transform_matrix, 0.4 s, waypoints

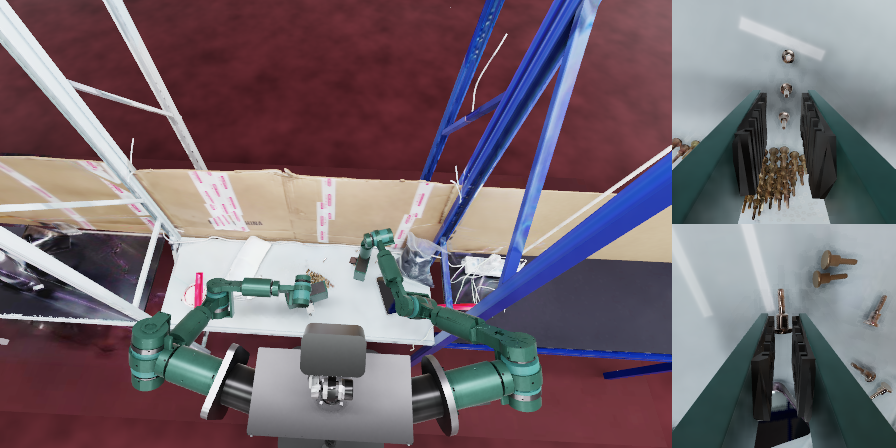R 459 -98 48, 0 0 -100, 97 -23 1, 10. L 298 111 69, 0 -1 -100, -34 94 -1, 19. Camera -93 -2 1517, 46 1 -89, 5 -100 1
right matrix: 0.233 0.973 0.004 0.459 0.973 -0.233 -0.004 -0.098 -0.003 0.005 -1.000 0.048; gripper: 0.010
left matrix: -0.941 -0.338 0.002 0.298 -0.338 0.941 -0.008 0.111 0.000 -0.008 -1.000 0.069; gripper: 0.019

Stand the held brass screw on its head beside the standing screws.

right matrix: 0.190 0.980 -0.054 0.440 0.981 -0.187 0.060 -0.089 0.049 -0.064 -0.997 0.045; gripper: 0.008
left matrix: -0.939 -0.344 0.003 0.297 -0.344 0.939 -0.008 0.113 0.000 -0.009 -1.000 0.066
